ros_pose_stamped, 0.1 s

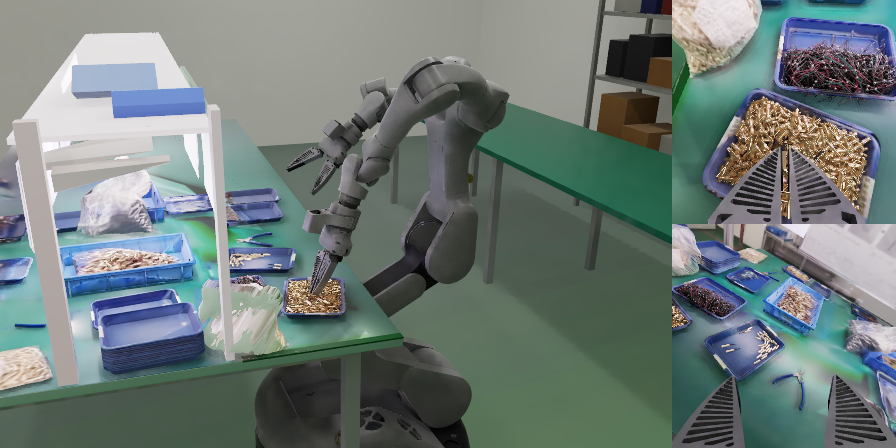R 366 -260 216, 76 2 -64, 34 -86 37, 119. L 461 167 45, 38 3 -93, 8 -100 0, 7. Camera 948 1693 812, -32 -88 -34, -94 34 0
right_pose: {position: {x: 0.3659, y: -0.2598, z: 0.2164}, orientation: {x: 0.874, y: 0.242, z: 0.410, w: 0.100}}
right_gripper: {position: 0.1186}
left_pose: {position: {x: 0.4606, y: 0.1670, z: 0.0447}, orientation: {x: -0.980, y: -0.040, z: -0.193, w: 0.009}}
left_gripper: {position: 0.0073}

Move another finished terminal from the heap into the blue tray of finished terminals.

right_gripper: {position: 0.1193}
left_pose: {position: {x: 0.4607, y: 0.1672, z: 0.0444}, orientation: {x: -0.980, y: -0.041, z: -0.193, w: 0.009}}
left_gripper: {position: 0.0009}
